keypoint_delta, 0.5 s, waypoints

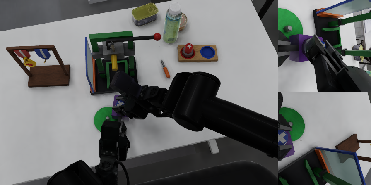R -62 810 305, -63 74 24, 35 0 94, 26. L -65 849 243, 9 57 82, 99 0 -11, 12. Camera 900, 0 92 39, 100 0 0

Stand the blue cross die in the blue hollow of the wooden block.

R501482499509500525491500477 L500500500488500502512500499
